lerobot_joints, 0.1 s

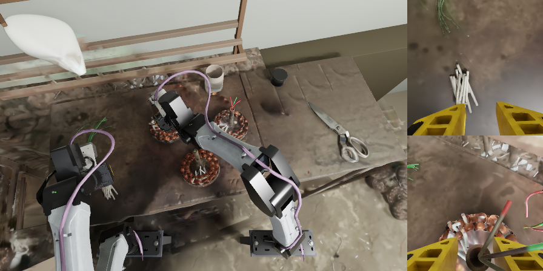R joints 44 120 91 -11 0 0, 419 151 134, 56 53 -64, 69 -72 0, 30. L joints 21 53 46 -58 0 0, 198 326 150, 40 15 -90, 36 -93 0, 26. Camera 19 3 867, 39 0 -92, 0 -100 -1
{"right_j1.pos": 44.0, "right_j2.pos": 120.0, "right_j3.pos": 91.3, "right_j4.pos": -10.9, "right_j5.pos": 0.2, "right_j6.pos": 0.1, "right_grip.pos": 32, "left_j1.pos": 21.1, "left_j2.pos": 53.0, "left_j3.pos": 46.4, "left_j4.pos": -58.2, "left_j5.pos": 0.0, "left_j6.pos": -0.2, "left_grip.pos": 28}

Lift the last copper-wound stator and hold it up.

{"right_j1.pos": 43.8, "right_j2.pos": 120.4, "right_j3.pos": 91.3, "right_j4.pos": -12.1, "right_j5.pos": 0.3, "right_j6.pos": 0.5, "right_grip.pos": 27, "left_j1.pos": 21.1, "left_j2.pos": 53.0, "left_j3.pos": 46.4, "left_j4.pos": -58.2, "left_j5.pos": 0.0, "left_j6.pos": -0.2, "left_grip.pos": 28}
